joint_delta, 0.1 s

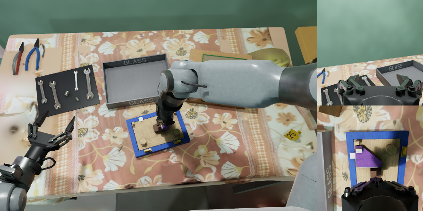R joints 59 73 -107 97 -109 27 40, 415 18 66, -6 23 -97, -97 -25 0, 0. L joints 100 -56 -73 -135 -43 34 20, 412 327 201, 93 -26 -26, -27 -96 -1, 89. Camera 117 26 916, 41 -1 -91, -4 -100 0

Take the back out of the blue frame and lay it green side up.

R500502502501502501498500
